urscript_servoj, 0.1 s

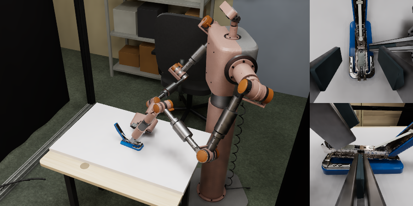R joints 131 -93 -144 -53 75 19 -48, 543 128 25, 51 79 -34, 84 -54 1, 0. L joints -116 -77 143 -105 -19 82 -23, 545 166 64, 41 -29 -87, -57 -82 1, 51. Camera 586 1622 1294, -9 -82 -56, -99 11 0
servoj([2.2938, -1.6170, -2.5176, -0.9304, 1.3170, 0.3300, -0.8327]) # right
rq_move(255) # right
servoj([-2.0304, -1.3483, 2.4887, -1.8348, -0.3240, 1.4315, -0.4023]) # left
rq_move(88) # left

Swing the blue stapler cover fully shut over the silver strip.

servoj([2.2947, -1.6157, -2.5066, -0.9339, 1.2842, 0.3515, -0.8084]) # right
servoj([-2.1305, -1.3587, 2.4555, -1.8300, -0.4114, 1.5262, -0.3897]) # left
rq_move(74) # left
